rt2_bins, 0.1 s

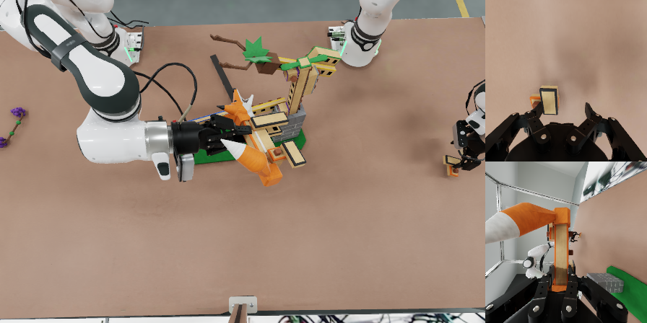R 566 29 414, -15 96 -25, 20 -21 -96, 31. L 496 796 43, -1 0 -100, -98 18 1, 90. Camera 867 30 1046, -34 -1 -94, 2 100 -2

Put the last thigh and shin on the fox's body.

0 128 128 128 128 128 128 254 128 128 128 128 128 128 0
